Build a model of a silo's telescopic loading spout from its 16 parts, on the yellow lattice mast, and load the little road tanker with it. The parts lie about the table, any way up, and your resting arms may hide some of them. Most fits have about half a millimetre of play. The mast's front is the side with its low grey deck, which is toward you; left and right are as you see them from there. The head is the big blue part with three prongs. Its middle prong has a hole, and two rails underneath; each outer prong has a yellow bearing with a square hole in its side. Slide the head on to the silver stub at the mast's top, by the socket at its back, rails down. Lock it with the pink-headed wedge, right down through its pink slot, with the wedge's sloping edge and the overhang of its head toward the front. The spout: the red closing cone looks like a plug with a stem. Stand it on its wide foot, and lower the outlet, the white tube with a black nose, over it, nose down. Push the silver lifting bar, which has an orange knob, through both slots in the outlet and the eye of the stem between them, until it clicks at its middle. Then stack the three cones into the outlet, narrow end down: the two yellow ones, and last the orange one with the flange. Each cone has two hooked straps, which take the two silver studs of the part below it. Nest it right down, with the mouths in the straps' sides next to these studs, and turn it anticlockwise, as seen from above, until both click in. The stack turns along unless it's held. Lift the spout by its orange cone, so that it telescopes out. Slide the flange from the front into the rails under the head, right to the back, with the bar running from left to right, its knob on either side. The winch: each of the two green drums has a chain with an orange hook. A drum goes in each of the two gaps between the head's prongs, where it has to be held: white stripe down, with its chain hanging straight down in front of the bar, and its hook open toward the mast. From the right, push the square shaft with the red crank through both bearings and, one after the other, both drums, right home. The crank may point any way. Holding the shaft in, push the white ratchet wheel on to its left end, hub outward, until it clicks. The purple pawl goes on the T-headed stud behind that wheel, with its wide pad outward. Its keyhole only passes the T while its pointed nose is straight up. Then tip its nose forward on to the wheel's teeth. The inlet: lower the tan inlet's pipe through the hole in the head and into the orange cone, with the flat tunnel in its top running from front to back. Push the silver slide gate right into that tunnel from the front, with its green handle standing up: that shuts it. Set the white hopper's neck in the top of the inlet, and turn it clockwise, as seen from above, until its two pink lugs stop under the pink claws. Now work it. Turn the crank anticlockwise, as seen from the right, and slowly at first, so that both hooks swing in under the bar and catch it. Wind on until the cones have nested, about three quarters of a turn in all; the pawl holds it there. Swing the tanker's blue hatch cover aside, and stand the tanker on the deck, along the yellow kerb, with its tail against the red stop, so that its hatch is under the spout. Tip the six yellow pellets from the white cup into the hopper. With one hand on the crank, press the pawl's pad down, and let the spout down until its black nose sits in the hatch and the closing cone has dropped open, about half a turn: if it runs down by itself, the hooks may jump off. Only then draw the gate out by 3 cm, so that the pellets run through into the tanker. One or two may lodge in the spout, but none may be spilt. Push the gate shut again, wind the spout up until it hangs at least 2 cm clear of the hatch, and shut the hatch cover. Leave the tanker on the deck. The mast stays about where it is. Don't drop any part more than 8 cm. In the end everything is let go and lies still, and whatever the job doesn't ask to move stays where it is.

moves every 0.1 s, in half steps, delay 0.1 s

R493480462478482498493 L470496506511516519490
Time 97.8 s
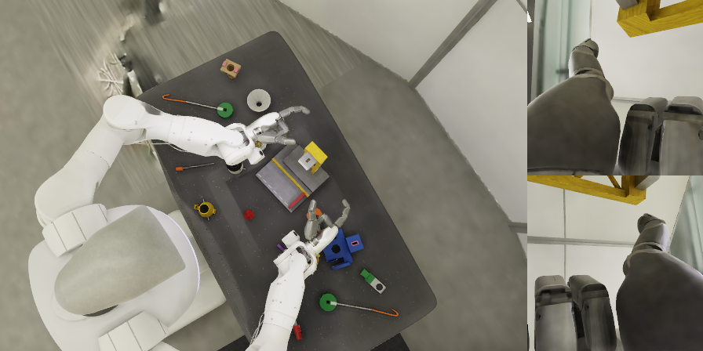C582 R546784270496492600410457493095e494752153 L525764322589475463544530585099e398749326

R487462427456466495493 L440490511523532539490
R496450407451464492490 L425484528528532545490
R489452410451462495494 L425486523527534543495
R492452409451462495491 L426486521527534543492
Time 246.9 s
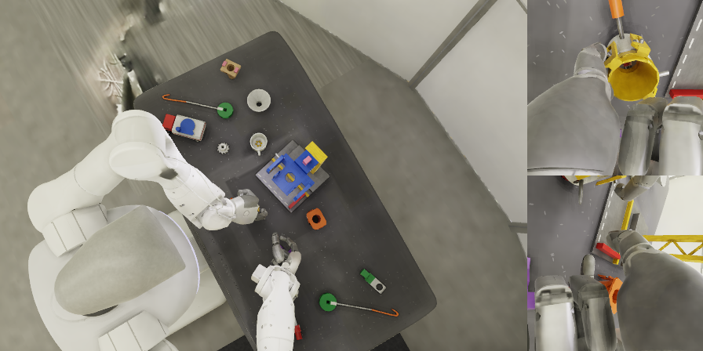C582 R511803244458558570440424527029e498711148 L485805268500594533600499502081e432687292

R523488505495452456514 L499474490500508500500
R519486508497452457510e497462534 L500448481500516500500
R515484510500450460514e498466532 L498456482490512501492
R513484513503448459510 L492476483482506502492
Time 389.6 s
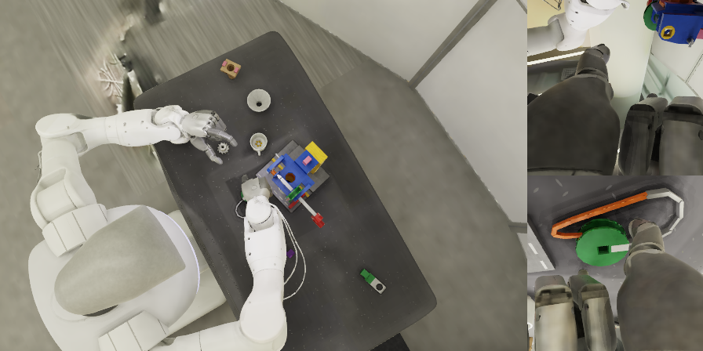C582 R487825281501600500499500400076e499732191 L472759305575516436554429546073e350762316

R498508499
R498506499499500502494
R500506500500500500494
R500506500
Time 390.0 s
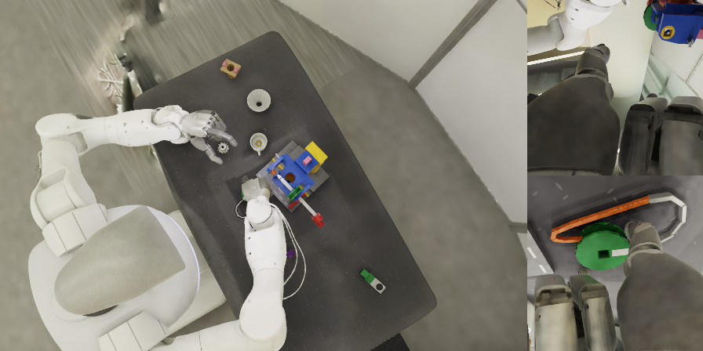C582 R487827281501600500499500400067e499733192 L472759305575516436554429546073e350762316

R500504500
hold
hold
hold
R500500500500500500460
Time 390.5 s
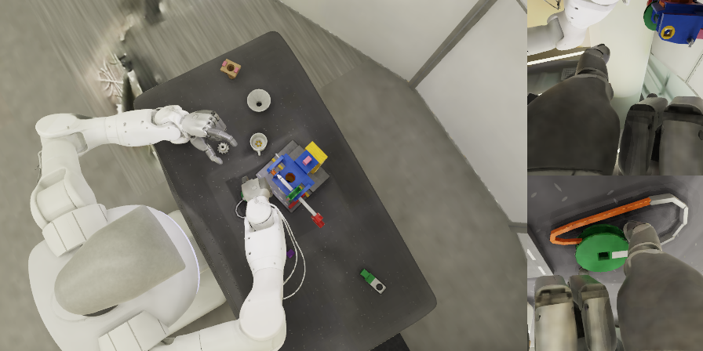C582 R487827281501600500499500400065e499733192 L472759305575516436554429546073e350762316

R500500500500500500460
R500500500500500500460
R500500500500500500460
R500500500500500500460
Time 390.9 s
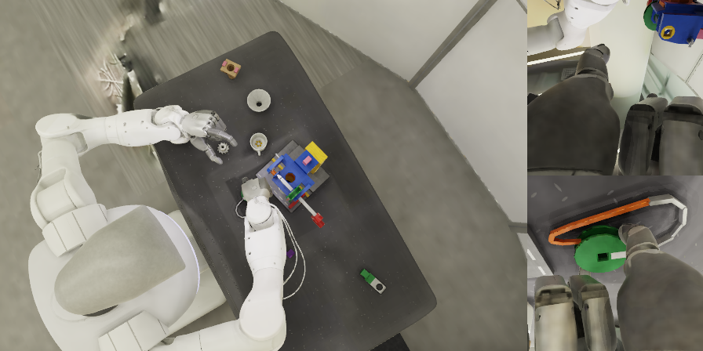C582 R487827281501600500499500400054e499733192 L472759305575516436554429546073e350762316

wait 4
R499478502
R497458501503500499490
R499448497512502503490
R499450490519504508490
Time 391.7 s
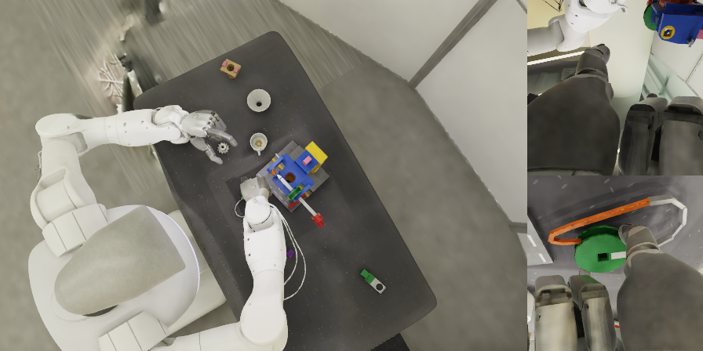C582 R486822281501600503500503400054e500730189 L472759305575516436554429546073e350762316

R500450488521506509490
R500450488522504507490
R499450490522504507490
R499450490521504509490
